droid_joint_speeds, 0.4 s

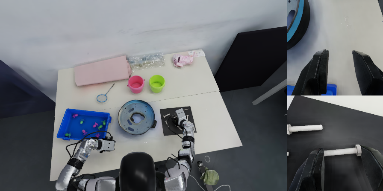R joints -42 -35 4 51 10 23 33, 372 -256 13, 65 24 -72, 34 -94 0, 49. L joints -12 78 -17 -18 -19 1 -62, 198 149 109, 3 -61 -79, -98 15 -16, 31. Camera 40 -27 1061, 44 -2 -90, -7 -100 -2

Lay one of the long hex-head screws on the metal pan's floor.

[0.18, -0.09, -0.09, -1.02, 0.14, 0.84, -0.16, 0.54, 0.00, 0.00, 0.00, 0.00, 0.00, 0.00, 0.00, 0.61]
